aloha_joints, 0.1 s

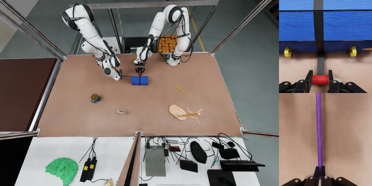R joints 53 8 -17 -148 26 134 -73, 247 -282 43, -41 4 -91, 91 -4 -41, 7. L joints -113 31 37 -133 39 161 -115, 212 24 21, 52 -3 -86, -5 -100 1, 31. Camera 859 38 1039, -33 -2 -94, 0 100 -2
[-1.965, 0.543, 0.654, -2.319, 0.677, 2.802, -2.000, 0.35, 0.930, 0.134, -0.290, -2.589, 0.450, 2.340, -1.269, 0.08]

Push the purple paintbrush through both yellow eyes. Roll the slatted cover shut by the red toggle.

[-1.967, 0.530, 0.655, -2.329, 0.679, 2.799, -1.997, 0.00, 0.938, 0.177, -0.289, -2.571, 0.457, 2.344, -1.264, 0.00]
